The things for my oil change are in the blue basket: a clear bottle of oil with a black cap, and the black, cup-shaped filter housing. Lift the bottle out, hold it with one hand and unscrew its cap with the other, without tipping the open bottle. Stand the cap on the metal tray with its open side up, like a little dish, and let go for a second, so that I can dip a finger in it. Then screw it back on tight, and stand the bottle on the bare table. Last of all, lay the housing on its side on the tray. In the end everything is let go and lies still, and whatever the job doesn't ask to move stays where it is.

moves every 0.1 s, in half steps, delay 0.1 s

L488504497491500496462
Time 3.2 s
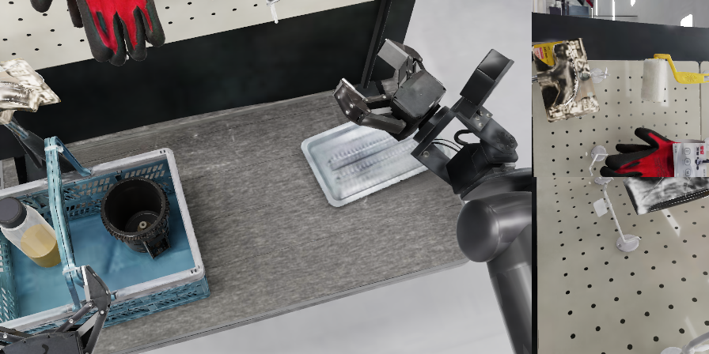C564 R521661371425486565561525575107e577662250 L431658301478466591597502524107e470660175

L476506496483498495462
L451508488464496492470e441474439
L431514484450494485490e412464426
L443522491443498485500
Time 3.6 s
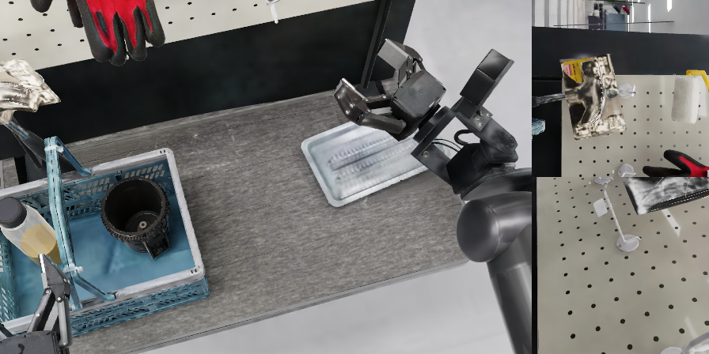C564 R521661371425486565561525575107e577662250 L422662300474488596596500527069e464657169

L445536501442498484500
L463560526445496486500e416506541
L478578552449494487500e419524585
L499580560458500487500
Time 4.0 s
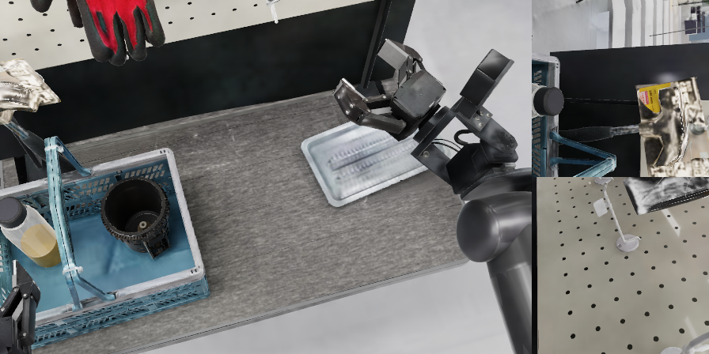C564 R521661371425486565561525575107e577662250 L413676301472534590595500530069e448655169

L502566557468498489500
L501544539479498493500
L503522529489500495500
L499512513
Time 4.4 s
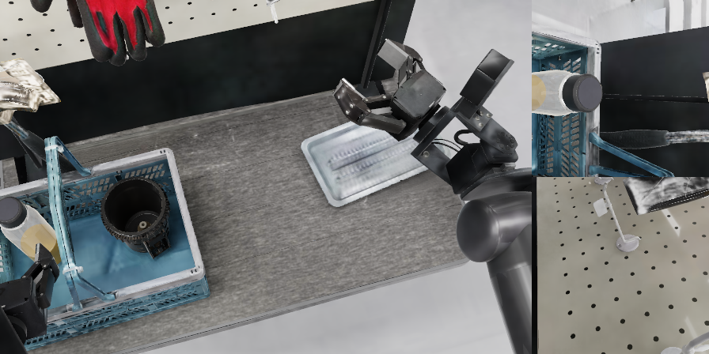C564 R521661371425486565561525575107e577662250 L413689310474555579595500531069e442660185

L501500507e491498505
hold
hold
hold
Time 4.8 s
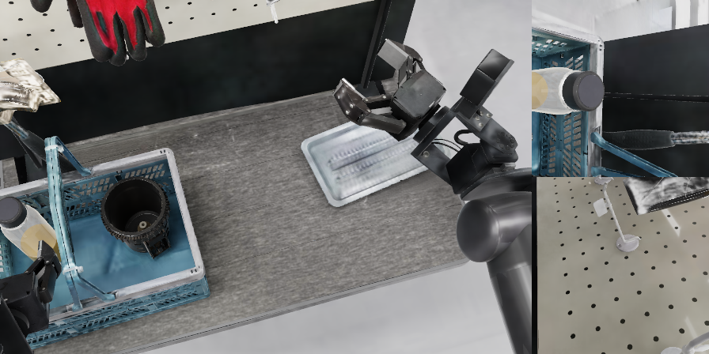C564 R521661371425486565561525575107e577662250 L414690311475556579595499531069e441660188

hold
L498510510
L496520516
L493542532500498500500
L491558546
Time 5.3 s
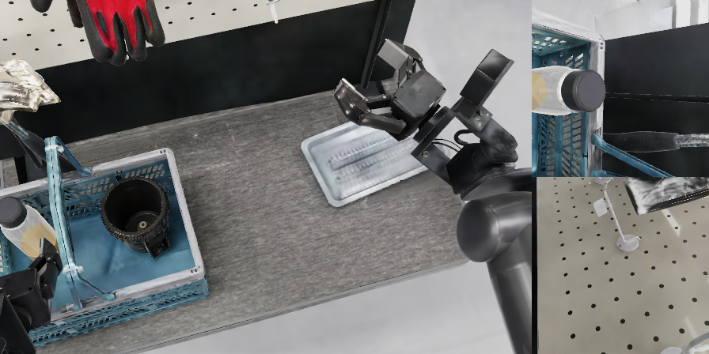C564 R521661371425486565561525575107e577662250 L413693314474556579595500532069e441660190

L494560552
L490552550500498500500
L491536542
L495526533e484496532
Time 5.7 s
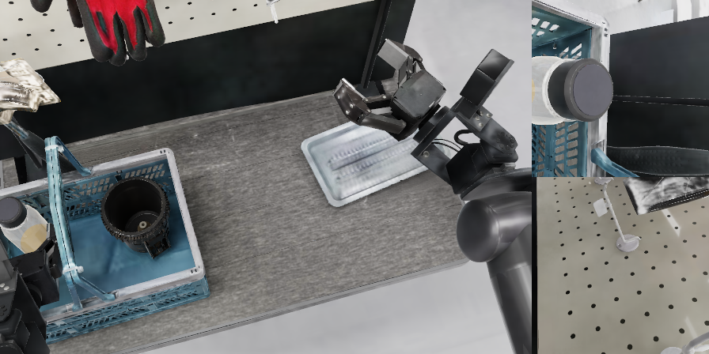C564 R521661371425486565561525575107e577662250 L410705323473556578594500533069e441661199

L494514524e481494520
L494510515
L500504506
hold
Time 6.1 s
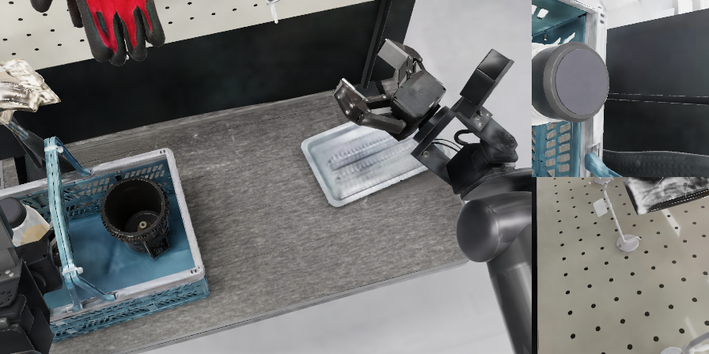C564 R521661371425486565561525575107e577662250 L409708327473556578594500533069e439660203

hold
hold
R500500500500500500460 L502502501500500500460
R500500500500500500460 L502502501500500500460
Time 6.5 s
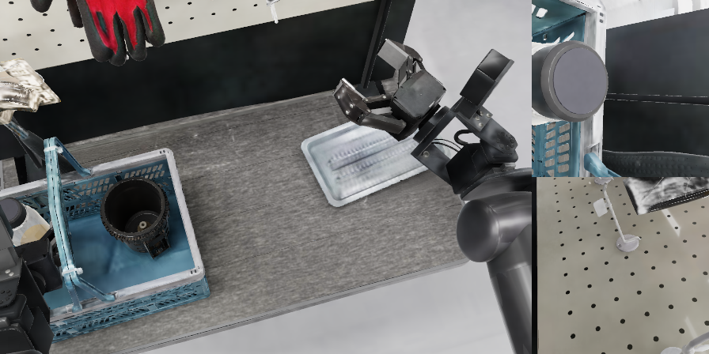C564 R521661371425486565561525575102e577662250 L409708327473556578594500533063e439660203

R500500500500500500465 L500502500500500500460
R500500500500500500484 L500502500500502500460
R500500500500500500495 L503502499500502500460
L501502498498500499460
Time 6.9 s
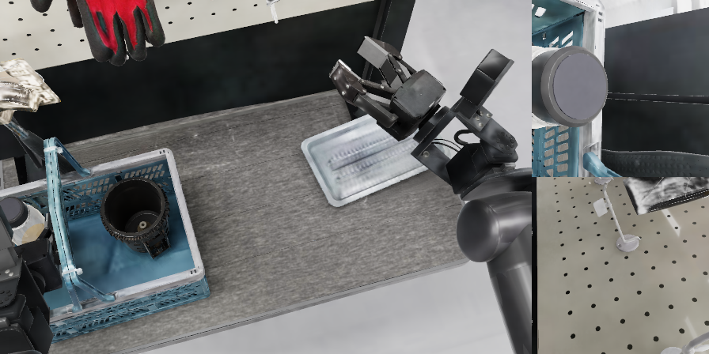C564 R521661371425486565561525575063e577662250 L409707328473556579594499533054e438660203

hold
hold
hold
L500486500
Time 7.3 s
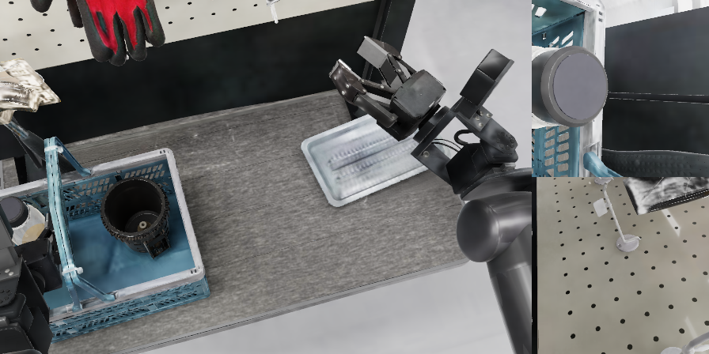C564 R521661371425486565561525575063e577662250 L409708328473556578595500533054e438660203

L500472500
Re530496506 L500428496502502501490
Re539494510 L498392490504504502490
R501506498 L497364486506506502490
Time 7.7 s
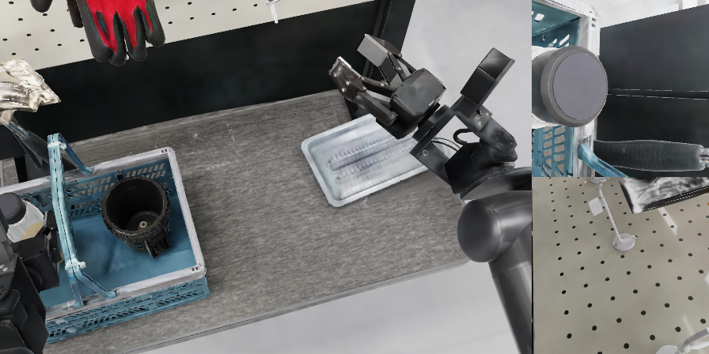C564 R521660371426485565561525575063e579661250 L411699326475558578595499531054e437660202

R499506497 L500356480503508503490
Re531494509 L500350478505508504490
Re539492510 L501346481506508502490
R501508498 L511346483506516502490
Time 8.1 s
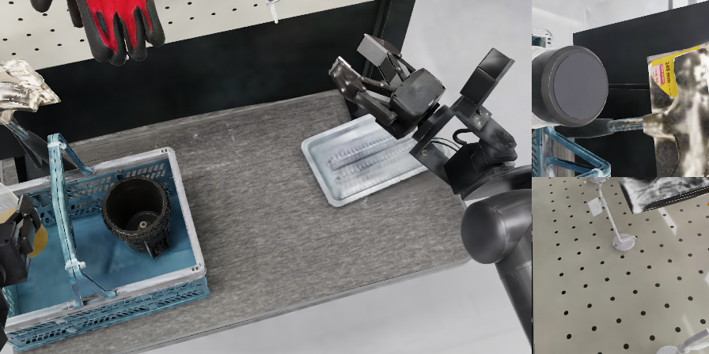C564 R521660371426485565561525575063e584661252 L413673321480559579597500525054e431657203

L521344487507522503490e459474561
L546358489508534501490e428452548
Re528492510 L562370491507544503490
R497490486500498496500e548488505 L589418500503546503490
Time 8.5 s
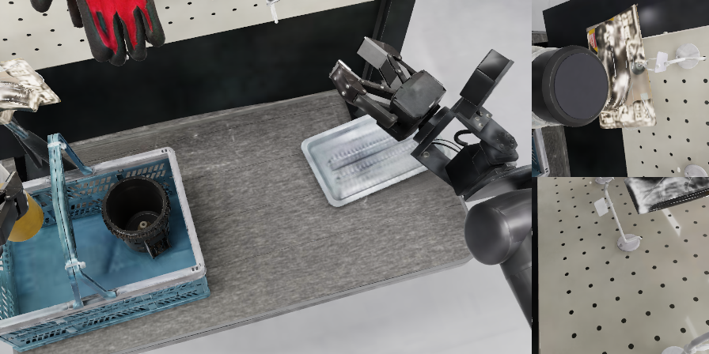C564 R521661371426486565561525575063e588660252 L423645317500557582600498502054e422651212

R496486472500494489500 L613456510503546503490e447450523
R491466440499488482500 L637490514500546500490e462460514
R488456415497486475500 L633506514501542503490
R488442400499484471500 L635522513501542503490
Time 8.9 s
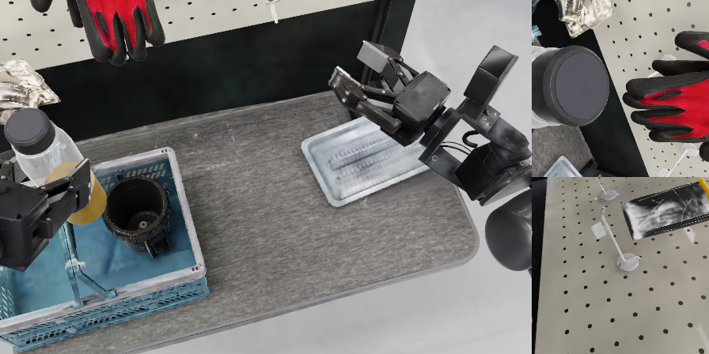C564 R519655363421494562559521578063e599657251 L447638319526556578595499469054e411641217

R489442398497484471500 L631530514502538501490e488480528
R490438398500482470500 L628540515500536500490e492480529
R490438398502482470500 L619550515499534502490
R490436400501484472500 L621548516500534500490
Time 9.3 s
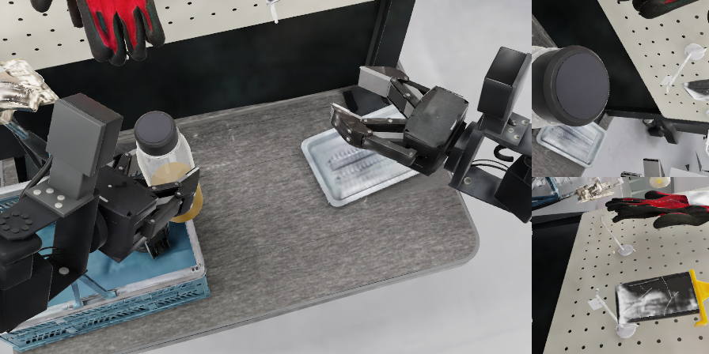C564 R516643342415513552553511584063e614650248 L473646322546556569583500445054e411639223

R489436402499484471500 L623548512500534500490
R491442418502486475500 L606540512500528500490
R492442436505488478500 L591534510500524500490
R494460458504492486500 L559520509502516501490
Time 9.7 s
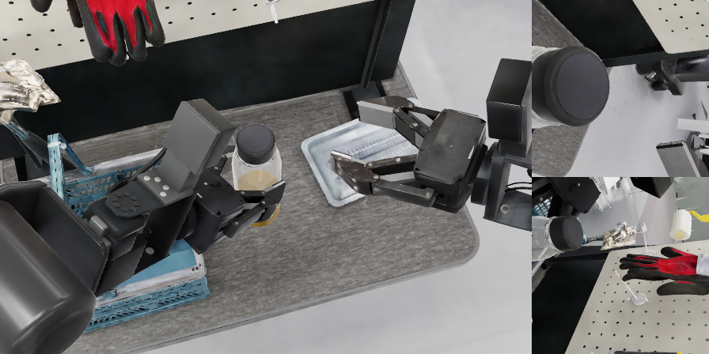C564 R514633322414531541545504589063e621644253 L496655324560557557569499428054e416640232

R498466480507496494500 L536512507502510501490
R499486491 L517500507
R500492500 L507496503
L504494502
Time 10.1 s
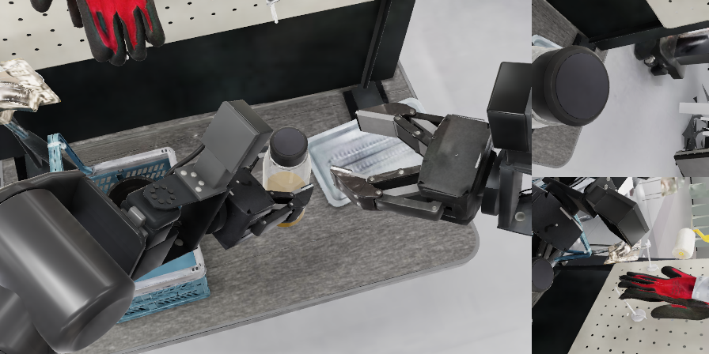C564 R513628318415534539542500591063e620642258 L503658325563557553565500424054e419640236

L502496501
L501496503
L501496503
L501496503
L501496503
L501496503
L502496501
hold
R490508504
R478514510
R451528519
R433538526
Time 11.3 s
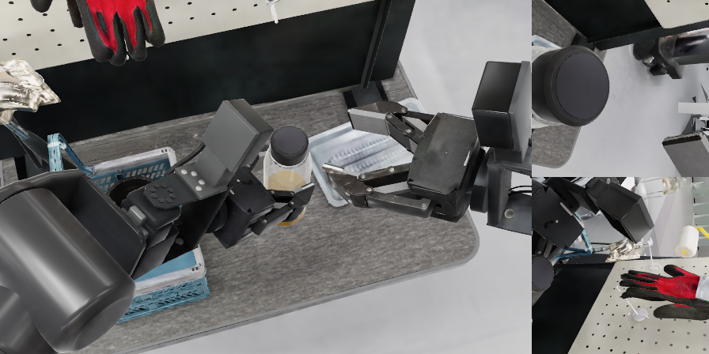C564 R510631320415534540543499590063e618643259 L503658325563557553565500424054e419640236

R436532519
R451520514
R468510510
R481506505
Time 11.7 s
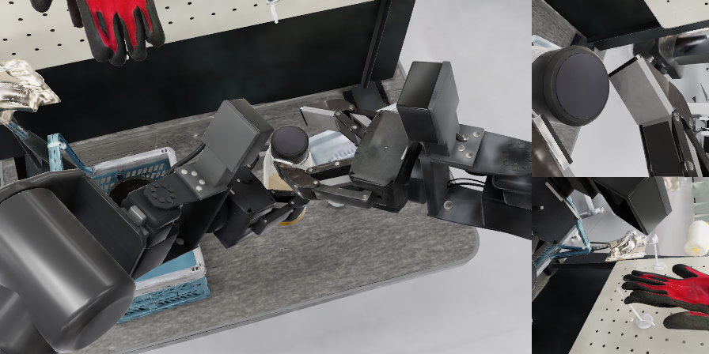C564 R499637324415534540542500591063e611646264 L503658325563556553565500424054e419640236

R490502502
R496500500
hold
hold
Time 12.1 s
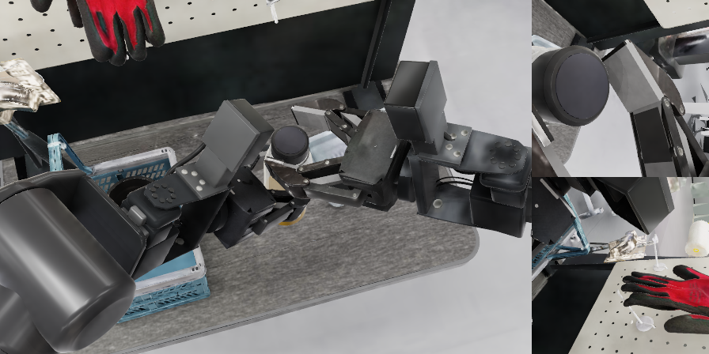C564 R498637325415534540542500591063e610646265 L503658325563556553564500424054e419640236

R498500499500500500460
R498500499500500500460
R498500499500500500460
R498500499500500500462
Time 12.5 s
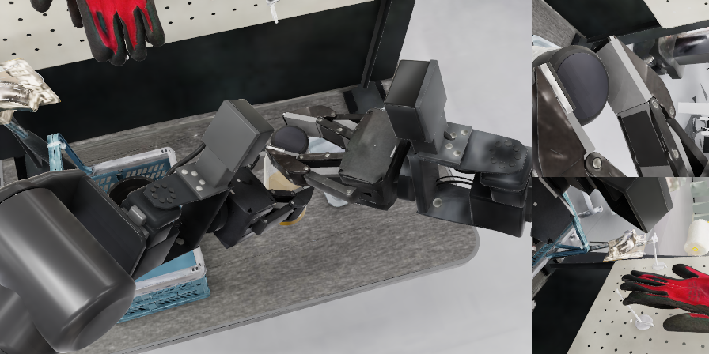C564 R498637325415534540542499591039e610646265 L503658325563556553564500424054e419640236

R499500497500498500462
R499500497500498500462
hold
hold
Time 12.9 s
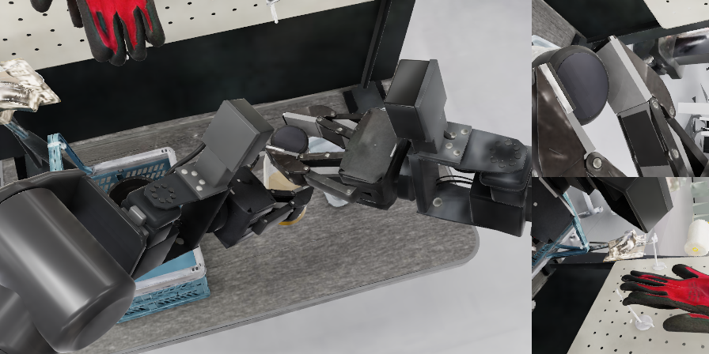C564 R498637325415534540542499591039e610646265 L503658325563556553565500424054e419640236

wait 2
L500500500500500500524
L500500500500500500524
L500500500498500499520
L498502499498500499506
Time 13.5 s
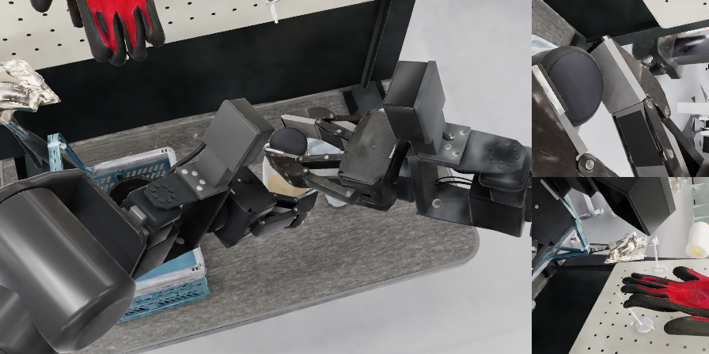C564 R498637325415534539542500591039e610646265 L503657325563556553564500424073e419640236

hold
L497504501
L497504501
L497506501503494497500
L497508503509488495500
R501500503500516500490 L498516499515476489500
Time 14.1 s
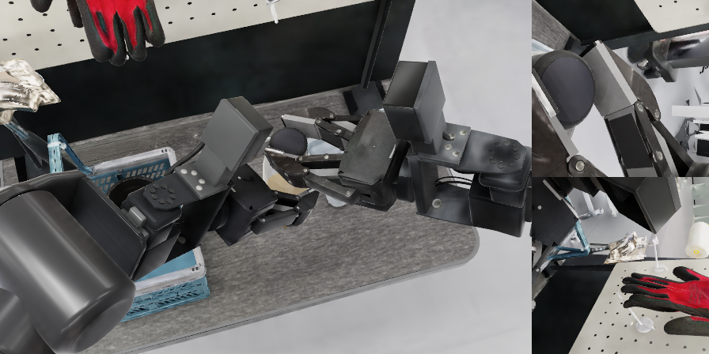C564 R498637325415534539542500591039e609647265 L503656326563553557567501425076e419641234

R500500504500530500490 L496520500520466482500
R494500493497536503490 L500528494522464479500
R496498494498542504490 L500530494524464478500
R495496491498544504490 L506530490519470480500
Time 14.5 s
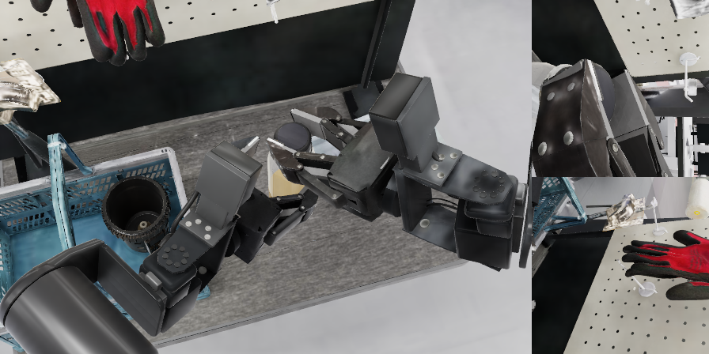C564 R499637327428535560563498578039e600653261 L502656329551532580584504445076e423650220

R491500490497544503490 L506534490513474484500
R489500489497538503490 L503526493506482490500
R489500489498530504490e457512484 L506524492502490494500
R491500490498516504490e491500501 L502512496
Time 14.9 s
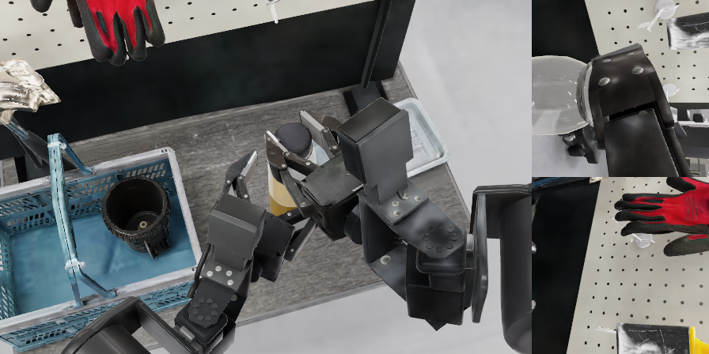C564 R500637327450534580585499553039e584660253 L502659328539517590592500460076e430656210

R492504494 L504514495
R498500499 L501512498
L501510498
L501510498
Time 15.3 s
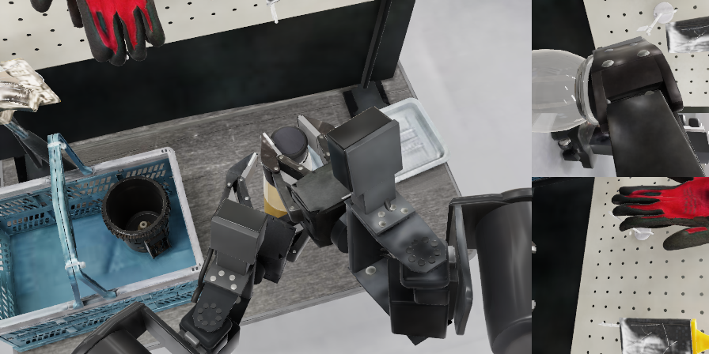C564 R499637326453534581587500550039e583660253 L502660328538517591592500461076e431657209

L501510498
L501510498
L502508496
L502508496
L502508496
L502508496
L502508496
L501506498
L500504500
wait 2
L503502499500500500460
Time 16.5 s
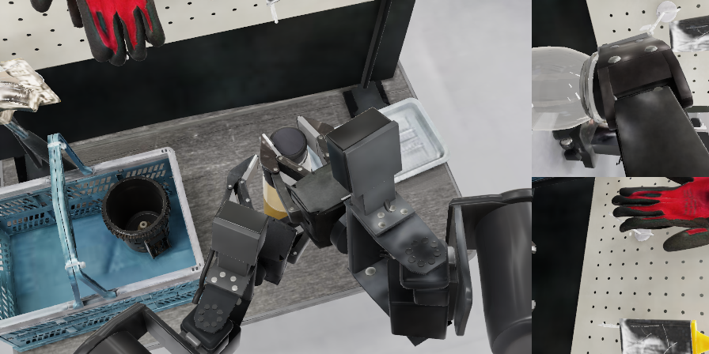C564 R499637326453534581587500550039e583660253 L503660328538517591592500461076e431657209

L505502498500500500460
Re515494515 L505502498498500499460
Re515494515 L503500499498500499460
L501500498500500500460
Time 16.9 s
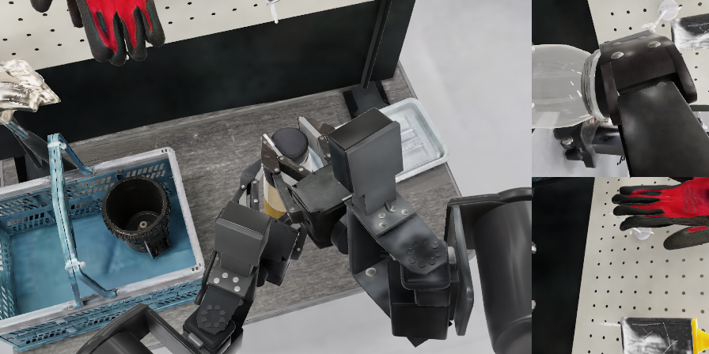C564 R499637326453534582587500549039e584660254 L503661328538518591592500461054e431657209

L500498500500500500460
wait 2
R498500499500488500490 L503500499501508498490
R496500498500478500490 L503500497500516500490
R500500500501472498490 L506500496500520500490
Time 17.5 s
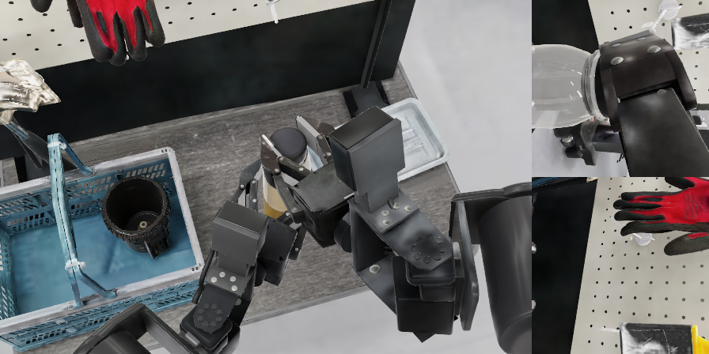C564 R499637326449534579584500554039e588658256 L503661328541518590591500459054e430656209

R500498500500468500490 L508498497500522500490
R500498500500466500490 L509500495500526500490
R500498500503464499490 L509498495500528500490
R500498500503460499490e577448534 L509498495500530500490
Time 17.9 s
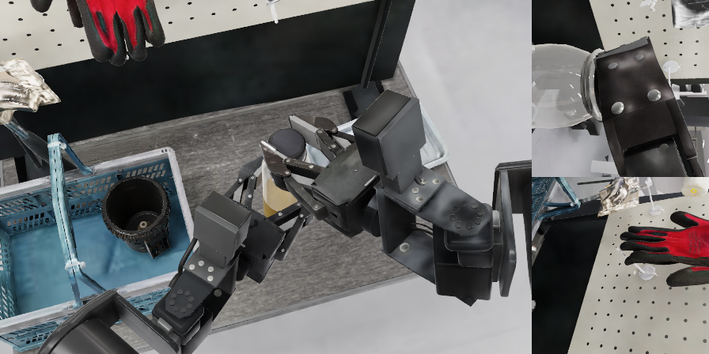C564 R498637325431535564568500573039e600653262 L503661327555518582583500445054e425653212

R502498501501458498490 L511498494500532500490
R504498502501456498490 L511498494500532500490
R504498502502456501490 L511498494501532498490
R504496502502456501490 L510498491501532498490
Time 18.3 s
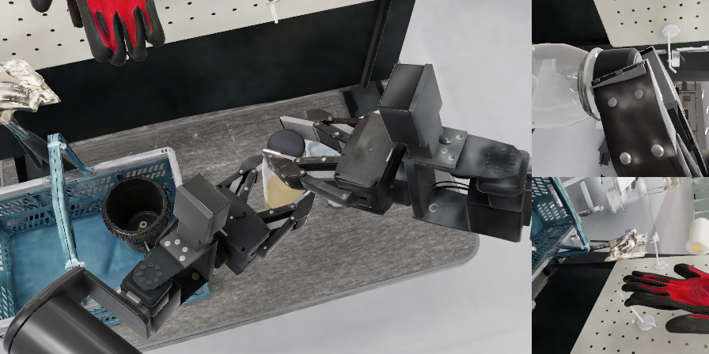C564 R497637324414534537540500592039e613642268 L504661326571518568569500427054e421650216

R504494502501456498490 L510498491500532500490
R503494503501458498490 L509494495500532500490
R501494507503460499490 L506492496501530498490
R503498508503462499490 L505492498501528498490
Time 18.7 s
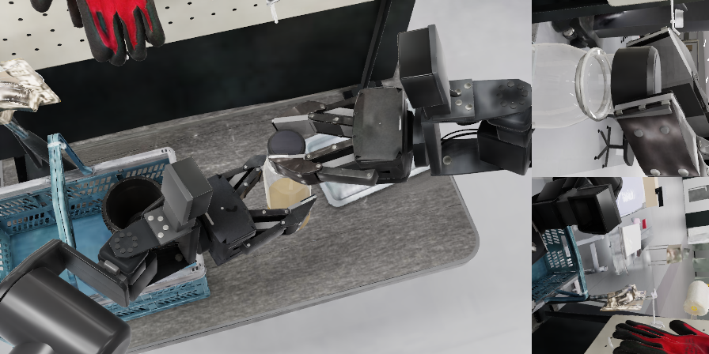C564 R497636322406534505506501600039e617634275 L506662324585518549550499413054e419647221

R503498508501464498490 L505492498503528499490
R503500508501468498490 L505492498503526499490
R500498511503470499490 L502494501502522501490
R500500511503474499490 L502494501502518501490
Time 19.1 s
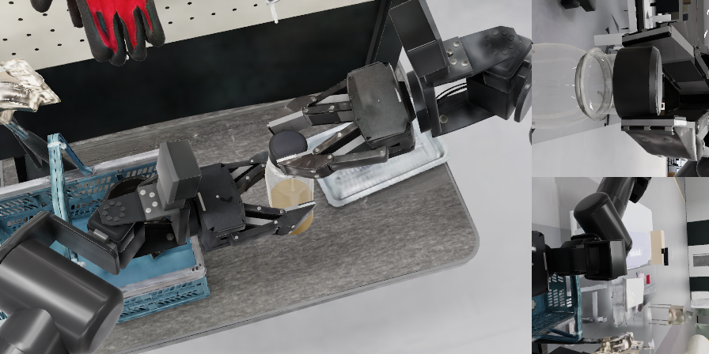C564 R498635321408534478477500597039e614630281 L507662323593518531532499405054e420645227

R500500511500480500490 L502492501503516499490
R501500509500490500490 L502494501501510498490
R500502511 L502496501
R500502506 L503494499
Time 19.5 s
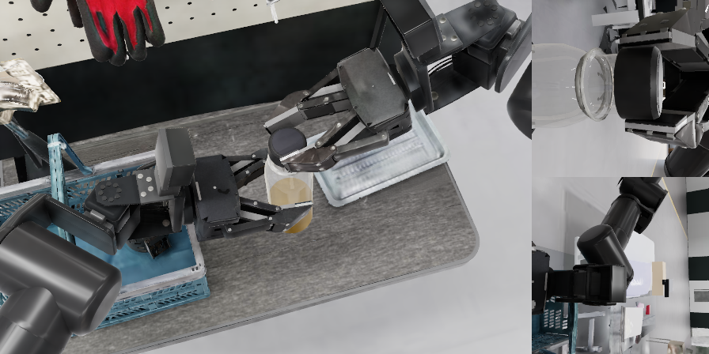C564 R497635321412534466464500593039e610629285 L506662323596518523524499403054e421644231

R501504507 L503494499
R501502507 L503494499
R501502507 L503494499
R501504507 L503494499
R500504506 L503496499
R500504506
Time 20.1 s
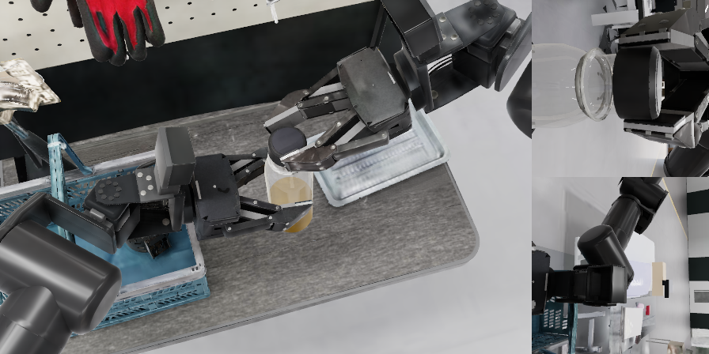C564 R497635321412534466464500593039e610629285 L506661323596518523523499403054e421644231

R501502507
R502502505 L503498499
R502504505 L503498499
R500504504
R500504504
R501504507
R501504507501502498523
R502504505501504498522
R502502505500504500519
R501502503500500500505 L495500502
R501504503 L495500502
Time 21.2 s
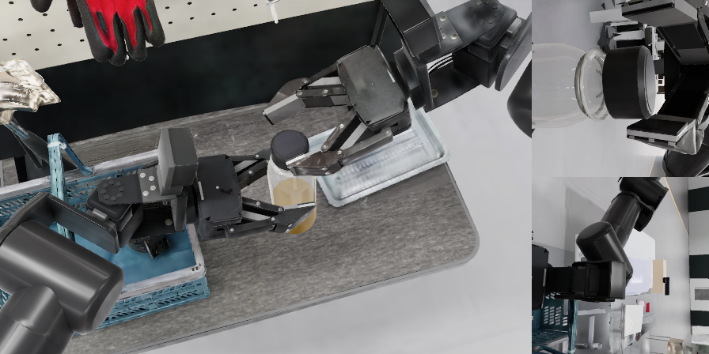C564 R497635322412534467465499594059e610629285 L507661323596517522522499402054e421644232

R501504503 L497500503
R502504501 L497500503
R511500505502504501500 L495500502
R520496508506506502500 L495502502
R544488519518510508500 L495502502
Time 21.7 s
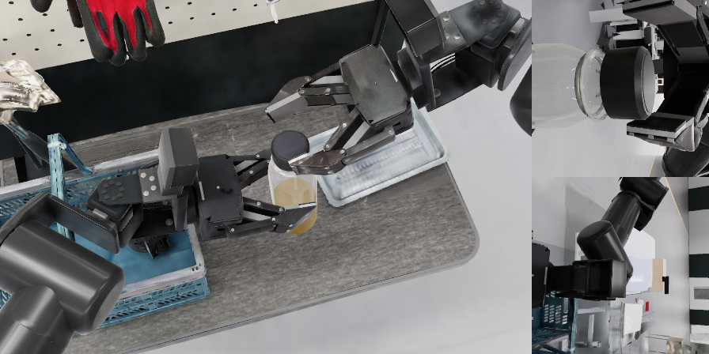C564 R498634323411534469466497594059e612629284 L508661323596517521522499402054e421644232

R564482524527514513500 L495502502
R560500512560516518500 L495502502
R548518494590516523500 L495502502
R538532472595512522500 L495502502
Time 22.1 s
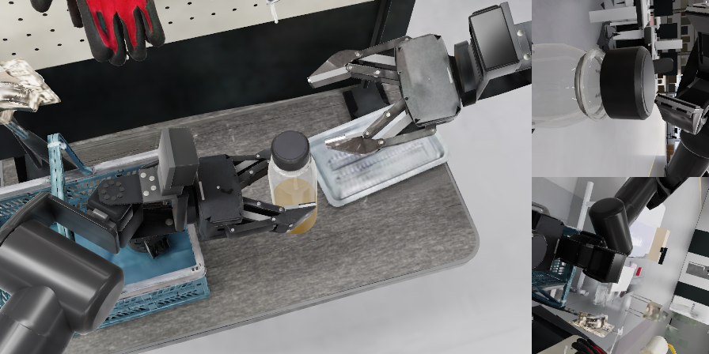C564 R508629327405528490479457588059e622628275 L507661323596517522522499402054e421644232

R531538472593512521500 L497500503
R527536472595512522500
R526534478595512522500e495548433
R518526488587510521500e473564441
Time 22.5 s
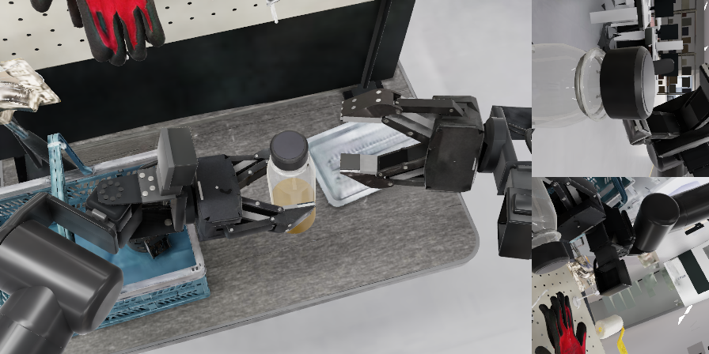C564 R513633322401508514497405532059e629631261 L507661323596517522522499403054e421644231

R510518498554508516500
R507510503553506518500
R506506502547504513500
R502510512550504515500
